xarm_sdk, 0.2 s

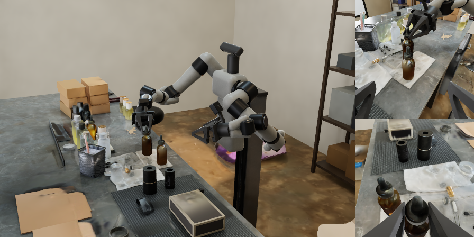R 562 215 136, 13 90 -42, 99 -15 -1, 27. L 400 409 189, 59 -78 -22, -80 -60 0, 88. Base. Camera 1008 1699 758, -35 -87 -34, -93 37 0
right.set_servo_cartesian([562.4, 215.2, 135.5, -178.7, -65.1, 80.2])
right.set_gripper_position(259)
left.set_servo_cartesian([399.9, 408.5, 189.2, -179.9, -77.0, -53.2])
left.set_gripper_position(835)
base.move(0.0, 0.0, 0.0)

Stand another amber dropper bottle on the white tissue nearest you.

right.set_servo_cartesian([556.1, 233.3, 123.2, -179.4, -64.7, 82.8])
right.set_gripper_position(140)
left.set_servo_cartesian([399.8, 408.5, 189.1, -180.0, -77.0, -53.1])
left.set_gripper_position(850)
